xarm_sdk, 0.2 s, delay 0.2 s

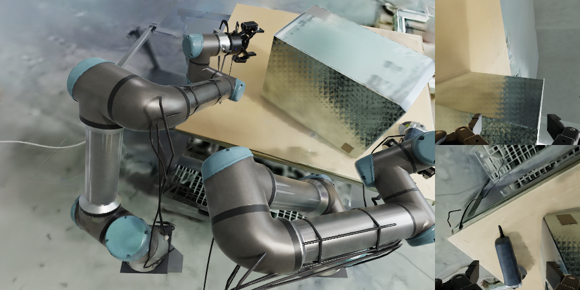R 256 -552 216, 34 -43 -84, 78 63 -1, 87. L 716 -95 315, 51 -80 -32, 25 -22 94, 88. Camera -119 48 933, 51 1 -86, 2 -100 0
right.set_servo_cartesian([256.3, -551.9, 215.5, -179.0, 33.3, 129.7])
right.set_gripper_position(849)
left.set_servo_cartesian([716.4, -94.9, 314.8, 108.7, 5.1, 34.0])
left.set_gripper_position(850)

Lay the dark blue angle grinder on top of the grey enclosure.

right.set_servo_cartesian([272.4, -582.2, 228.8, -179.2, 30.3, 132.0])
right.set_gripper_position(850)
left.set_servo_cartesian([716.3, -95.1, 314.7, 108.8, 5.1, 34.0])
